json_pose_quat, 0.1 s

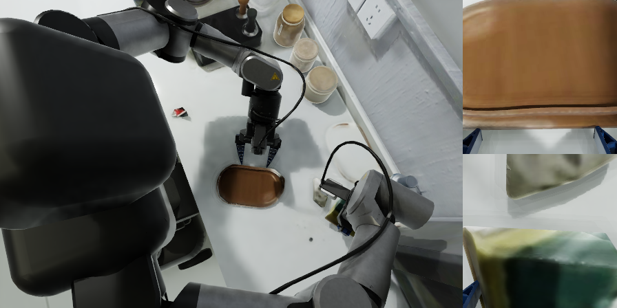R 498 -271 43, 7 -12 -99, 85 52 -1, 85. L 311 -20 14, -36 -65 -67, -88 48 0, 77. Camera 174 -158 825, 9 23 -97, 93 -37 0
{"right": {"position": [0.498, -0.271, 0.043], "rotation": [0.059, 0.486, 0.871, -0.036], "gripper": 0.085}, "left": {"position": [0.311, -0.020, 0.014], "rotation": [0.352, 0.464, -0.786, 0.208], "gripper": 0.077}}

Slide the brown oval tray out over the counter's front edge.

{"right": {"position": [0.507, -0.265, 0.044], "rotation": [0.059, 0.468, 0.881, -0.035], "gripper": 0.044}, "left": {"position": [0.305, -0.032, 0.013], "rotation": [0.352, 0.455, -0.793, 0.200], "gripper": 0.076}}
